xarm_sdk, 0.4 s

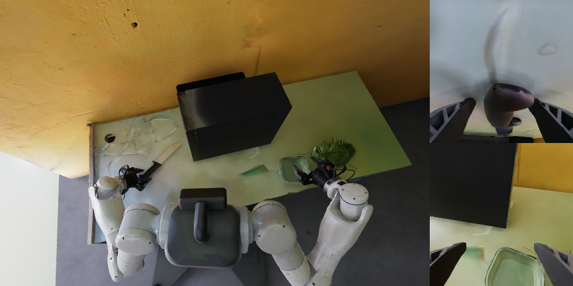R 248 -395 268, 74 33 -59, 41 -91 -1, 82. L 293 332 11, 47 -45 -76, 69 72 0, 62. Camera -47 -40 1197, 39 1 -92, -2 -100 -2
right.set_servo_cartesian([248.3, -395.3, 268.3, -179.5, -53.8, 23.5])
right.set_gripper_position(850)
left.set_servo_cartesian([292.9, 332.4, 10.7, 179.7, 40.5, 136.2])
left.set_gripper_position(639)

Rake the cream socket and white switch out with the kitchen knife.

left.set_servo_cartesian([292.5, 332.3, 10.7, 179.9, 40.5, 136.3])
left.set_gripper_position(395)
